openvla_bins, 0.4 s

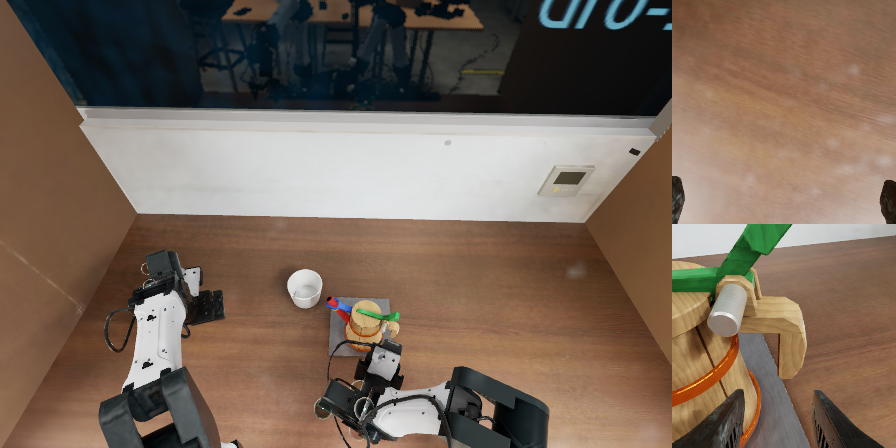R 121 298 805, 36 -50 79, 93 30 -23, 32. L -327 215 802, -10 37 92, 97 -18 17, 92. Camera 889, 1 -66 -75

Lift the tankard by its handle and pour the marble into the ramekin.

128 128 128 128 127 127 90 128 128 128 128 128 128 255
